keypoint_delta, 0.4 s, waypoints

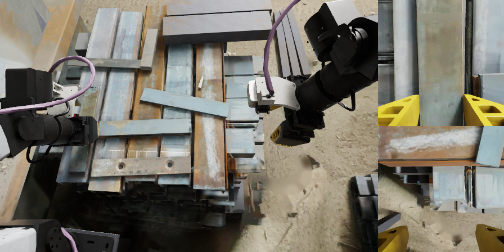R 146 454 213, -41 91 -1, 1 2 100, 61. L -286 532 236, 1 92 39, 100 -1 1, 39. Camera 554, -5 91 41, 100 5 0

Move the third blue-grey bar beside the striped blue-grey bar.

R500500500500500495500500504 L499486500515501499487501499
